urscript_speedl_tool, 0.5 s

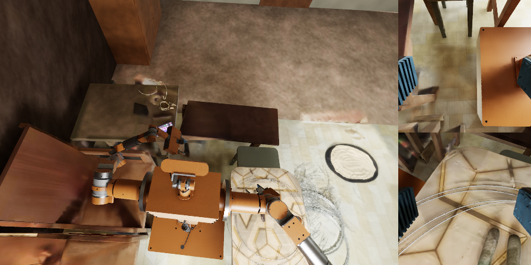R 367 1249 258, -31 70 64, 91 4 40, 76. L -73 1214 524, 58 81 -5, -10 0 -100, 81. Camera 1362, 2 89 46, 100 -2 0

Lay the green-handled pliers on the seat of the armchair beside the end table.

speedl(in_tool([-0.173, 0.044, -0.128, -0.46, -0.26, 0.46]), a=5) # right
rq_move(36) # right
speedl(in_tool([0.000, 0.000, 0.000, 0.00, 0.00, 0.00]), a=5) # left
rq_move(22) # left
